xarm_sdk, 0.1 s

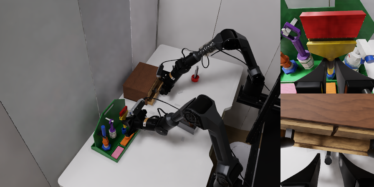R 442 -127 34, 40 8 -91, 20 -98 0, 35. L 497 212 106, 90 -6 -43, -7 -100 0, 13. Camera 95 842 1046, 32 -63 -71, -89 -45 0
right.set_servo_cartesian([441.7, -126.6, 34.3, 179.8, -24.2, 11.4])
right.set_gripper_position(295)
left.set_servo_cartesian([496.9, 211.7, 106.0, 179.7, -64.6, -3.7])
left.set_gripper_position(109)

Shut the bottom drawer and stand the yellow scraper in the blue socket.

right.set_servo_cartesian([458.1, -121.7, 42.3, 179.9, -26.3, 12.2])
right.set_gripper_position(293)
left.set_servo_cartesian([499.9, 212.1, 100.0, 179.5, -65.2, -3.0])
left.set_gripper_position(2)
